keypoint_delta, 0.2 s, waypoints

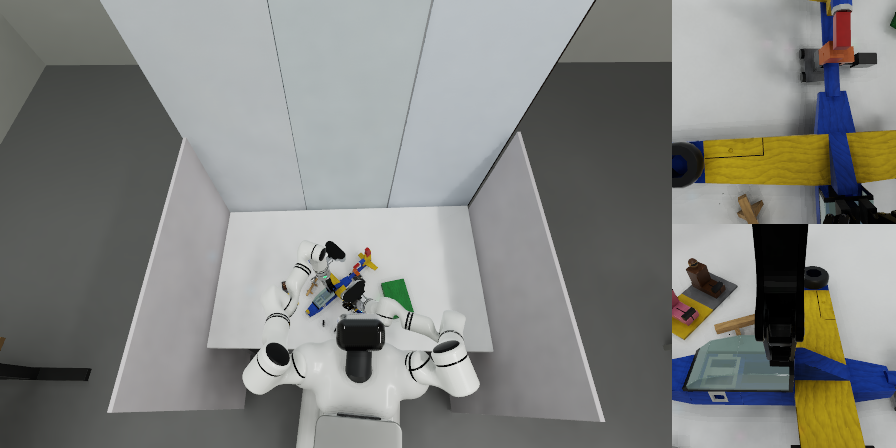R 31 1454 395, -33 87 37, 75 0 66, 48. L -55 1430 433, 12 98 -14, 64 -19 -74, 13. Camera 1522, -2 89 46, 100 2 0

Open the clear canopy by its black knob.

R500500500533500529467500470 L500500500493502508505498493
